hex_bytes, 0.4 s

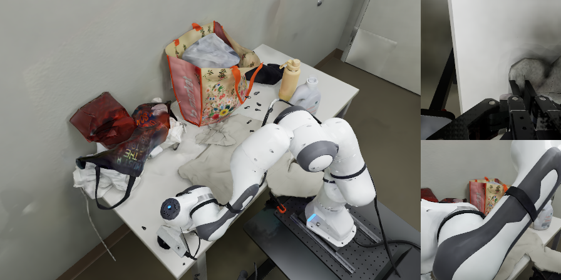R -58 1173 512, 19 96 22, -74 -1 67, 9. Camera 1218, 0 76 65, 100 0 0

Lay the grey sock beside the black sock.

8167778578027FD80CFFC
